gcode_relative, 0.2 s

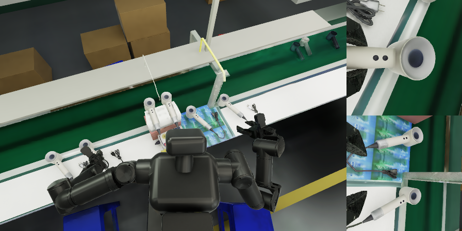R 364 -408 263, 65 30 -69, 42 -91 0, 63. L 231 618 57, 45 47 -76, 73 -68 2, 38. Camera -155 32 1355, 48 1 -88, -1 -100 -1

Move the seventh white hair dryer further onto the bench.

T1 G91 G1 X0.0 Y0.0 Z0.0 A0.0 B0.0 C0.0 S64.1
T2 G91 G1 X-0.3 Y0.6 Z-0.2 A0.1 B0.0 C-0.1 S0.0
